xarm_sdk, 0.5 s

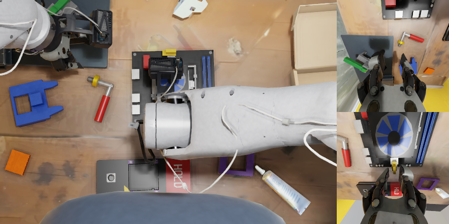R 351 -5 55, 24 3 -97, 8 -100 -1, 27. L 456 202 112, 2 -29 -96, -100 -8 0, 40. Camera 197 -6 1036, 16 1 -99, 6 -100 0
right.set_servo_cartesian([350.9, -5.2, 55.1, -179.5, -13.8, 4.4])
right.set_gripper_position(193)
left.set_servo_cartesian([456.5, 201.7, 112.4, -180.0, -16.8, -85.2])
left.set_gripper_position(284)

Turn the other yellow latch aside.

right.set_servo_cartesian([351.8, -5.5, 55.4, -179.6, -14.4, 4.4])
right.set_gripper_position(0)
left.set_servo_cartesian([456.6, 201.5, 112.5, -180.0, -16.9, -85.2])
left.set_gripper_position(293)
